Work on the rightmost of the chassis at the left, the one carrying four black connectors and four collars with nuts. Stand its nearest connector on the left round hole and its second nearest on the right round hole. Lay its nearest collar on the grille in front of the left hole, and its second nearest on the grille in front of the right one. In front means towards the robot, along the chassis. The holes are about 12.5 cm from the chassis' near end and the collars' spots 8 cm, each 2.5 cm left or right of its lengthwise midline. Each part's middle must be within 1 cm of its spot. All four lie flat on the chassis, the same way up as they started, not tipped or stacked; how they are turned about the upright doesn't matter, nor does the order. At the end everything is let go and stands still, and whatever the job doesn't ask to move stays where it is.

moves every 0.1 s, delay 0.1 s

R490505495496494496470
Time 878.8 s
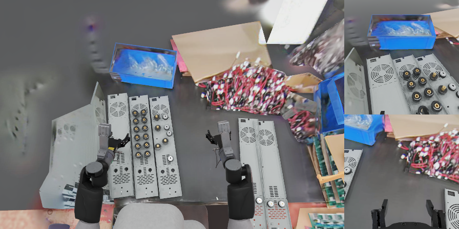C566 R546773353491558581599497513070e561766226 L435774349512560579599499485071e413764223

R480509491492488493470
R477509490491486491480
R477509490492486491500
R477510490491486491500
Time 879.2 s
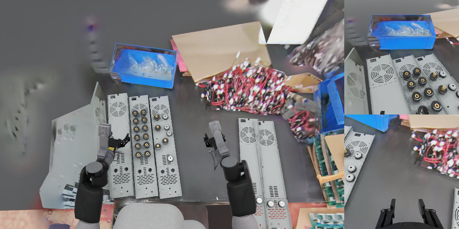C566 R537776349484567573595491529041e570763232 L435774349512560579599499485071e413764223

R481511490490486488500e571452547
R482513489489485486500e561447554
R483514488490484485500e545447555
R485510492492485487500e527453551
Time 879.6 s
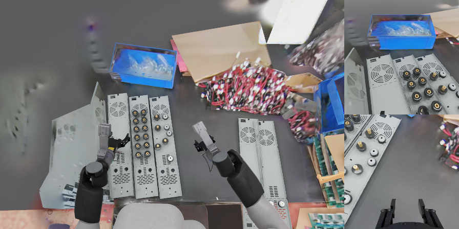C566 R526782344478578558586488549041e590749246 L435774349512560579599499485071e413764223

R483507494492486489500
R482506495493486490500
R480506495493486490500
R480507494492486490500e493457548
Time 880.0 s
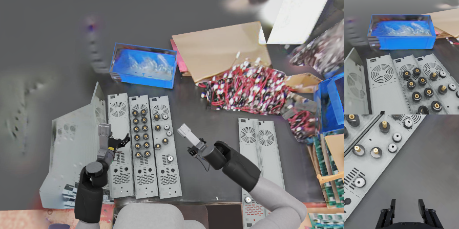C566 R518787339479588542572485568041e596733265 L435774349512560579599499485071e413764223

R480505496493486490500
R479505496493486490500
R477506494493485491500
R477507494493485491500
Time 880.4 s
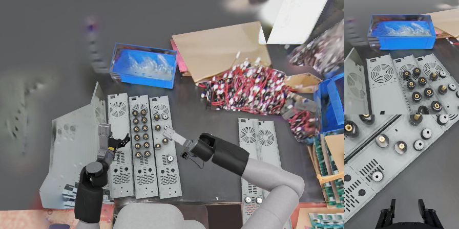C566 R509791334483595525555488583041e590718282 L435774349512560579599499485071e413764223

R478507494492486490500e463464536
R487503498496492494500e475471523
R489502500498493495500
R489506496495491494500
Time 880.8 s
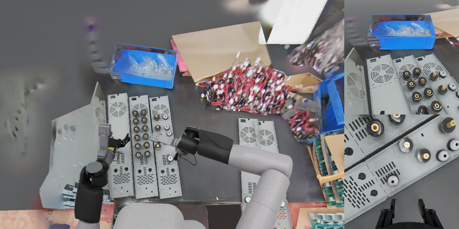C566 R501794332489598514540492591041e579706295 L435774349512560579599499485071e413764223

R485506494495491494500e468478517
R492503499498495496500e479478511
R495501500499496497500
R495502498498496497500
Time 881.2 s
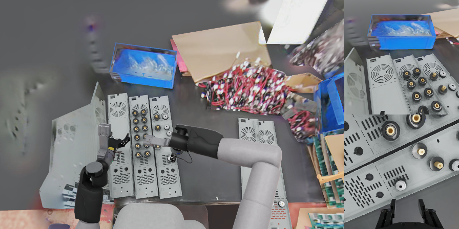C566 R497796330494600507531495595041e569700300 L435774349512560579599499485071e413764223

R493503497497495497500e478481507
R494503498498496497500e476478507
R496502502499496496500
R495502499498496497500
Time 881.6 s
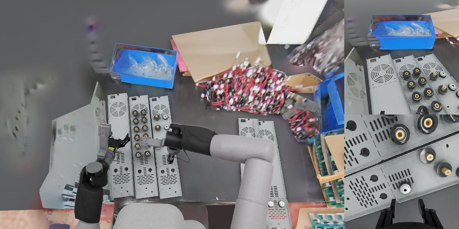C566 R494797328497600502525499597041e562694302 L435774349512560579599499485071e413764223

R494502499498496498500
R497502500e486487502
Re491488501
R502499503
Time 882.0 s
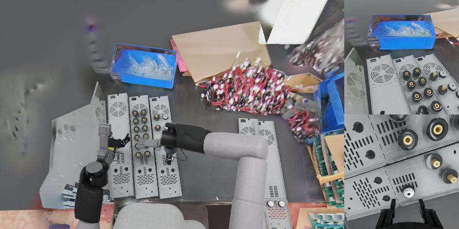C566 R492798327499600499521501598041e557691303 L435774349512560579599499485071e413764223

hold
hold
hold
R500509500
R500516500
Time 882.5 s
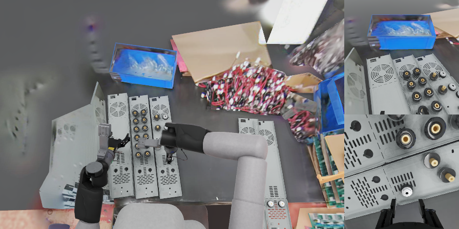C566 R492798328500600500521500598041e556690303 L435774349512560579599499485071e413764223

R501518499
R500515499e489498501
R500512500e489495501
R502508502
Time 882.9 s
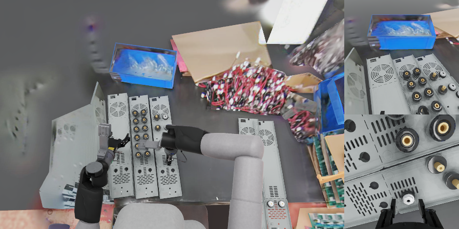C566 R492804328499600499521501598041e554692304 L435774349512560579599499485071e413764223

R501507501501500499500
R500508500
R500509499
R501508500
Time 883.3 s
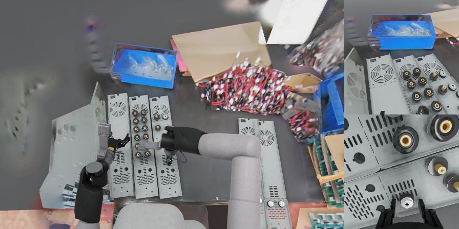C566 R492807329500600501521499598041e552693304 L435774349512560579599499485071e413764223

R500504499
hold
hold
hold
R500501500500500500460
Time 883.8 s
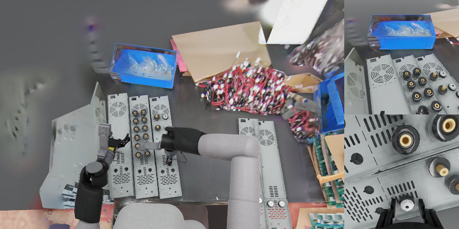C566 R492808328500600500521499598041e551694304 L435774349512560579599499485071e413764223

R500501500500500500460
R500500500500500500473
R500500500500500500473
R500500500500500500473
R500486500
R500472500
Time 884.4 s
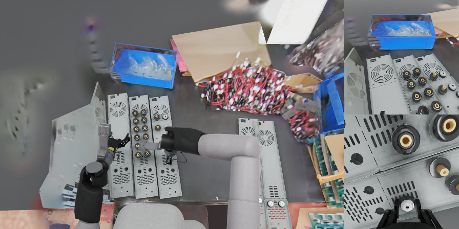C566 R492808328501600500521500598029e551693304 L435774349512560579599499485071e413764223

R498469496501499501490
R497474490501497501490
R498486491e500484498
R499494499e496490499
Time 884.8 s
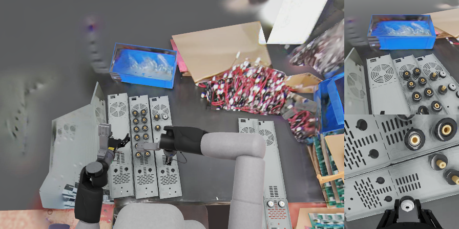C566 R491799326500600500519500598029e554687304 L435774349512560579599499485071e413764223

R501498502
hold
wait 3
R496500486500496500490
R492500471500492500490
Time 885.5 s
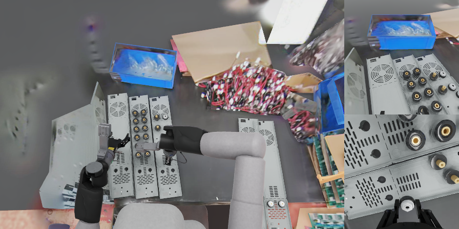C566 R491797325500600501518499598029e553685303 L435774349512560579599499485071e413764223

R491500468499492500490
R491499469499492500490
R491499467500491500490e489493500
R491499469500491500490e488492499
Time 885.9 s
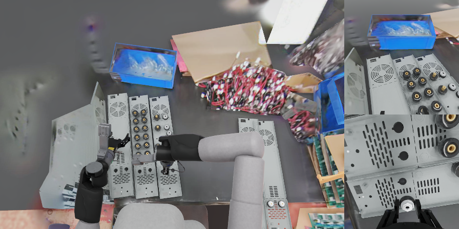C566 R488797314500600501508499600029e552684303 L435774349512560579599499485071e413764223

R495508478500493499490
R496514484500496500490
R497516484499496500490
R497513486499497500490
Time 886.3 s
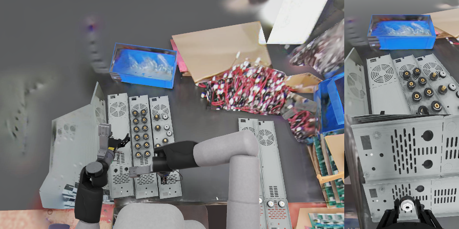C566 R485800304500600501498499600029e548684304 L435774349512560579599499485071e413764223

R498508492
R500508496
R500509499
R501509500
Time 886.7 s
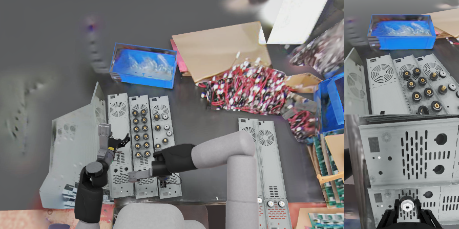C566 R484804301500600501496499600029e546687304 L435774349512560579599499485071e413764223

R500508500
R500508501
R500508500
R500508500
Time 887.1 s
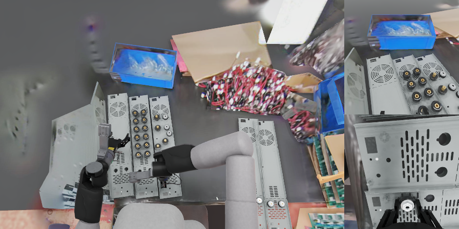C566 R484807302500600501496499600029e546689304 L435774349512560579599499485071e413764223

R500505500e502508501
Re503506500
hold
hold
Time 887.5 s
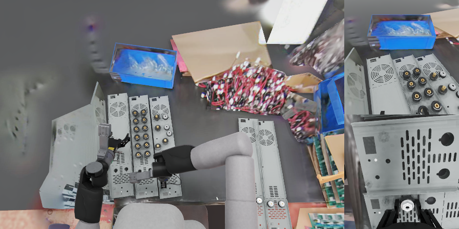C566 R484808302500600501496499600029e546691305 L435774349512560579599499485071e413764223

hold
R500500500500500500514
R500500500500500500514
R500500500500500500512
hold
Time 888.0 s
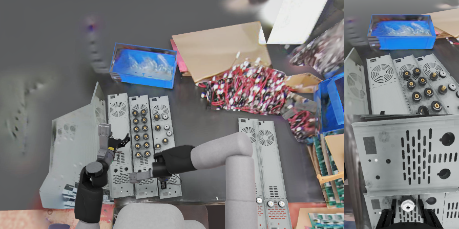C566 R484809301500600500496500600040e546691305 L435774349512560579599499485071e413764223

hold
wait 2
R500483500
R500467500
R496469512500498502500
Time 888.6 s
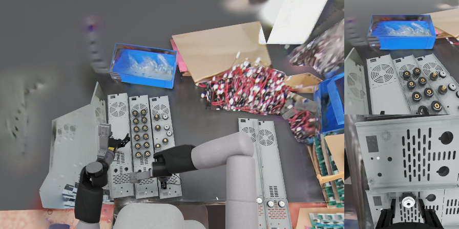C566 R484805301501600500496500600041e547689304 L435774349512560579599499485071e413764223

R495481524500497504500
R495490534500497506500
R496496537500497506500
R498498531500498504500
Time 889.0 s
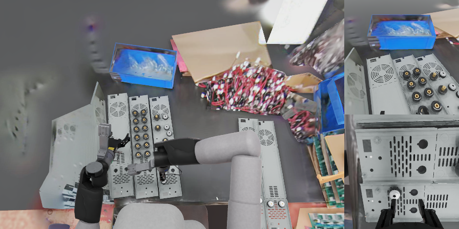C566 R482797310494600499490500600041e549683303 L435774349512560579599499485071e413764223

R497499531499498504500
R495500534499497505500e506511502
R496500531500498504500e507514502
R494502527499498506500
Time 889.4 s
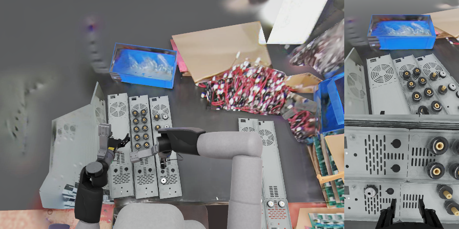C566 R481797323488599498486500599041e550683303 L435774349512560579599499485071e413764223

R493502528499497506500
R497503528499498504500
R498503515e501511501
R498503512500498502500e502512501
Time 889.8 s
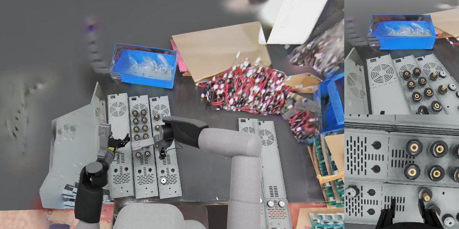C566 R479797334481598497482500598041e550687304 L435774349512560579599499485071e413764223

R495502511499498503500
R497502514500499503500
R497502511
R498502507499499501500
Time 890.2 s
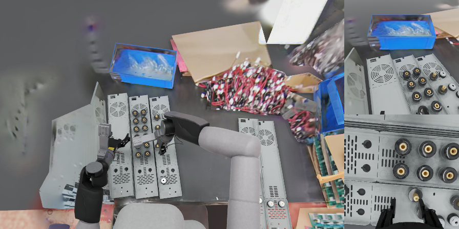C566 R478797339478597496480499598041e550690304 L435774349512560579599499485071e413764223

R498502506
R498502506500499501500e501509500
R498502506500499502500e502510500
R498501506
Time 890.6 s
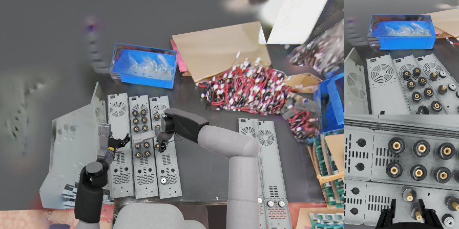C566 R477798342476597496479499598041e549692304 L435774349512560579599499485071e413764223

R499501504
hold
R498501498
hold
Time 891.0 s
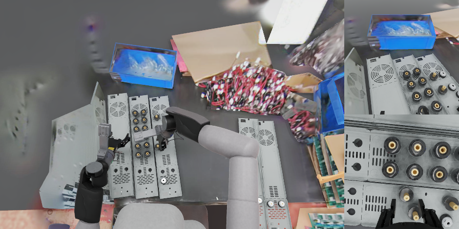C566 R478798344475597495479500598041e549694304 L435774349512560579599499485071e413764223

hold
R499507499
R499513500500499500500
R500515499
R501513499
R501510500
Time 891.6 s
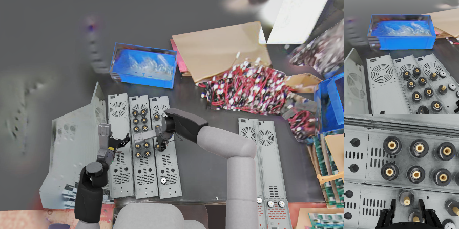C566 R477802343475597495479499598041e548697305 L435774349512560579599499485071e413764223

R501509500
R500509500e501512499
R500509499e502512499
R500508498
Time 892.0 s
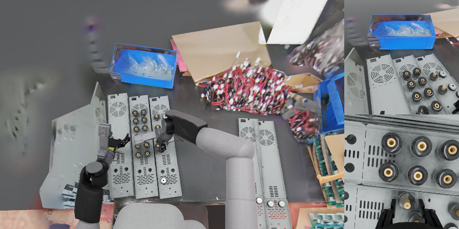C566 R477806343475597495478499597041e548700305 L435774349512560579599499485071e413764223

R502505500
R501502502
hold
hold
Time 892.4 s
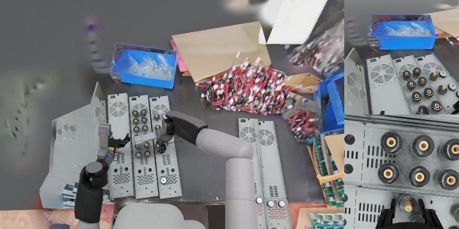C566 R477807343475597495479500598041e548701304 L435774349512560579599499485071e413764223

hold
hold
R500500499500499500460
R500500499500499500460
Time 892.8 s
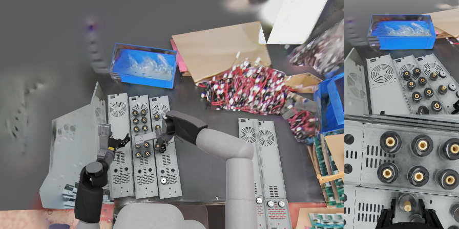C566 R477807343475597495478499598036e548701304 L435774349512560579599499485071e413764223

R500500500500500500471
R501500500500500500471
R501500500500500500471
R503486500
R505472501
R505469498
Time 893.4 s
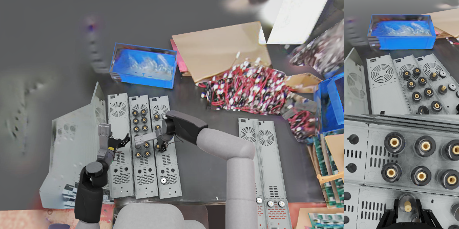C566 R478805342475597494477500597031e549700304 L435774349512560579599499485071e413764223

R504473491
R502485492
R501493499
R501498502
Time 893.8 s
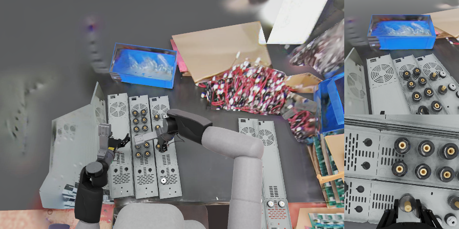C566 R479797340475597494477500597031e554693304 L435774349512560579599499485071e413764223

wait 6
R503500485
R505500470
R506500463
R506499464
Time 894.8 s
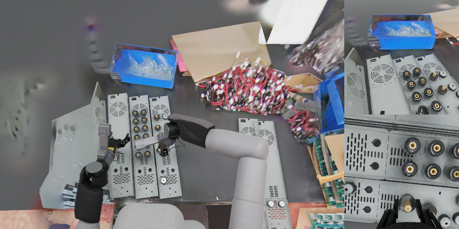C566 R480796335475597495479499598030e557692303 L435774349512560579599499485071e413764223

R507499463
R506500463e521506495
R505508471e515513496
R503515478
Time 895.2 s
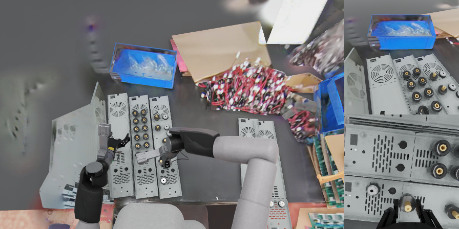C566 R482797320475597496478499598030e565693301 L435774349512560579599499485071e413764223

R503516483
R503513486
R502508491
R502509496
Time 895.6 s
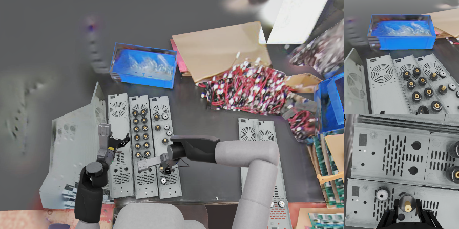C566 R483801314475597495478499598030e567697301 L435774349512560579599499485071e413764223

R501510499
R501511499
R499509498
R499509498
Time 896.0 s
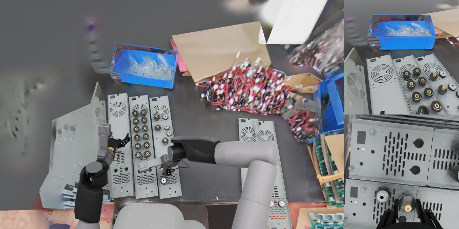C566 R483804314475597495479499598030e567699301 L435774349512560579599499485071e413764223

R499509498
R500508498
R500505498
R500503498
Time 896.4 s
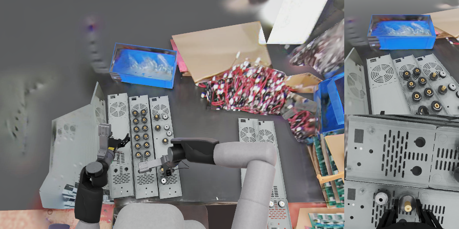C566 R483807314475597495479499598030e566700301 L435774349512560579599499485071e413764223

R500502499
R500502499
hold
R499501498
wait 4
R500500500499500500514
R500500500499500500512
R500500501500500500510
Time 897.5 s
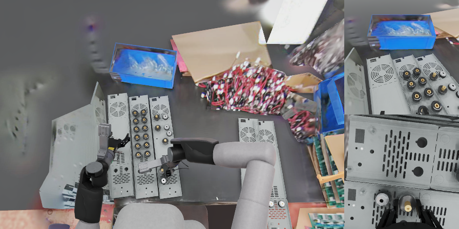C566 R483807313475597494478500598035e566700301 L435774349512560579599499485071e413764223

hold
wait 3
R500485500
R500469500
R500471514
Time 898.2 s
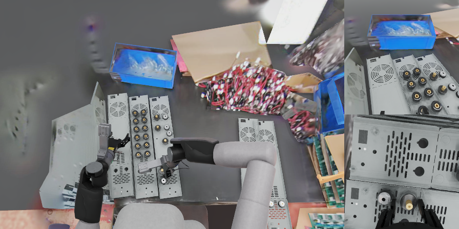C566 R483804313475597493478501597041e566699301 L435774349512560579599499485071e413764223

R501481526501499501500
R502490535
R502495538501498500500
R502498537
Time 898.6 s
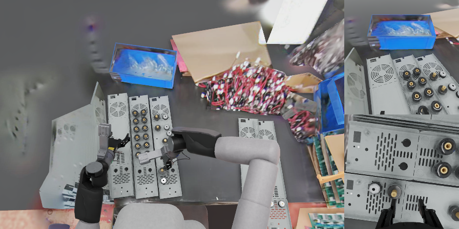C566 R484797322474596493476501597041e566694301 L435774349512560579599499485071e413764223

R502499537501499499500e489506503
R502500537501498500500e488508503
R500501533
R501501521
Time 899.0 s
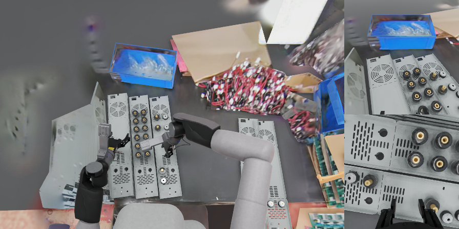C566 R485797336475596493472500596041e561695303 L435774349512560579599499485071e413764223

R501502516500499499500
R500502516
R501502517
R501502513
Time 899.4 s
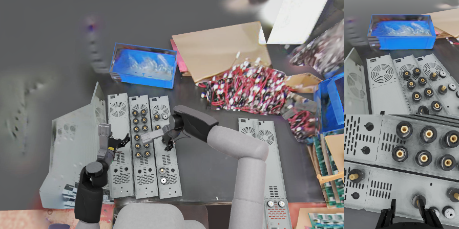C566 R485797344475597493471500596041e557696303 L435774349512560579599499485071e413764223

R501502510500499500500
R501502509
R501502508
R501501508
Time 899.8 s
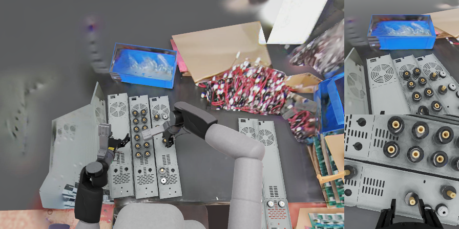C566 R485798348475597492470500596041e555697304 L435774349512560579599499485071e413764223

R500501507
R501501507
R500501503
R501501501
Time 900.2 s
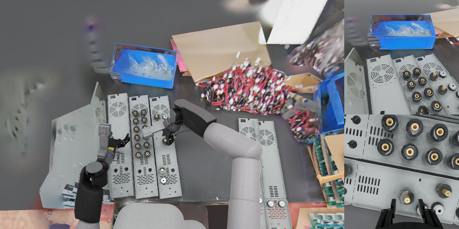C566 R485798350475597492470500596041e553698304 L435774349512560579599499485071e413764223

hold
hold
R500508500
R501514500
R500515500
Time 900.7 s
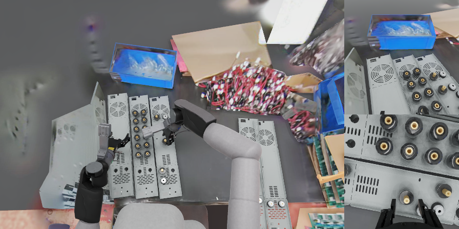C566 R486800350475597493470500596041e552699304 L435774349512560579599499485071e413764223

R500512500
R500510500
R500509500
R500508500
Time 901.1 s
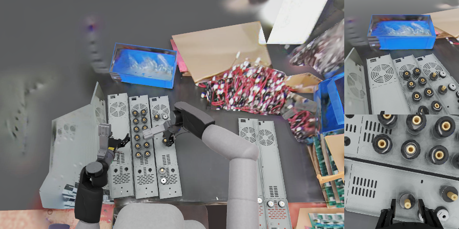C566 R486804350475597492470500596041e551702304 L435774349512560579599499485071e413764223

R500508500
R500508500
R500505500
hold
